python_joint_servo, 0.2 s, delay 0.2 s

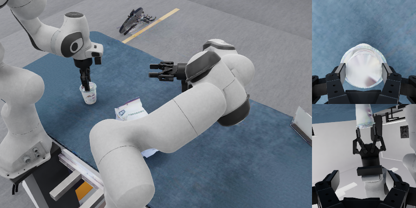R joints -27 66 46 -87 36 93 17, 516 65 170, -58 81 -1, -80 -57 16, 68. L joints 19 -13 -15 -167 -8 154 13, 334 285 103, -1 0 -100, -72 -69 1, 52. Camera -296 -593 963, 57 45 -69, 62 -79 0
right.servo_j([-0.479, 1.148, 0.810, -1.526, 0.621, 1.621, 0.289])
right.gripper.move(0.068)
left.servo_j([0.326, -0.230, -0.259, -2.920, -0.146, 2.688, 0.233])
left.gripper.move(0.052)

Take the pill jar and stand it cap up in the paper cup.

left.servo_j([0.327, -0.236, -0.262, -2.926, -0.143, 2.697, 0.235])
left.gripper.move(0.068)
